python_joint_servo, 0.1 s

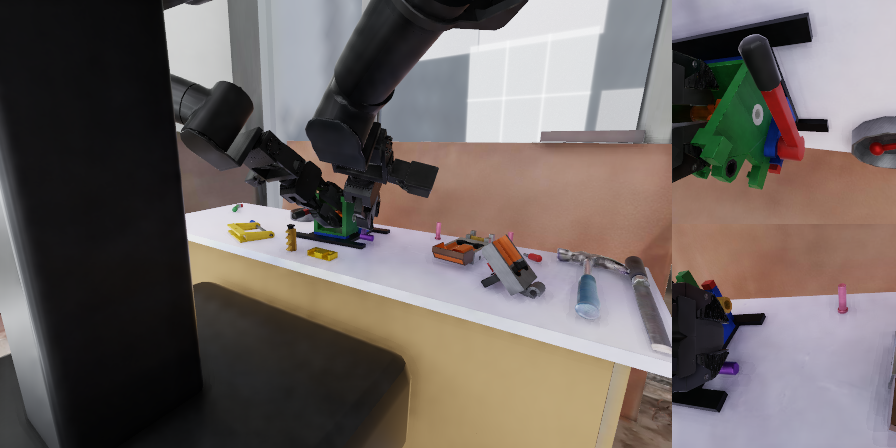R joints 14 -33 51 -103 -126 -33 -5, 287 -98 54, 68 27 -68, -70 -4 -72, 0. L joints 9 14 -63 -89 123 -45 -5, 281 -26 56, 76 -24 -61, 63 3 77, 16. Camera -368 -459 231, 80 55 -25, 57 -82 0
right.servo_j([0.243, -0.573, 0.895, -1.792, -2.194, -0.580, -0.083])
right.gripper.move(0.000)
left.servo_j([0.152, 0.249, -1.099, -1.547, 2.144, -0.792, -0.092])
left.gripper.move(0.016)

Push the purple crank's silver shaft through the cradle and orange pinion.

right.servo_j([0.245, -0.571, 0.899, -1.797, -2.190, -0.582, -0.086])
left.servo_j([0.147, 0.288, -1.091, -1.565, 2.175, -0.725, -0.100])
left.gripper.move(0.000)
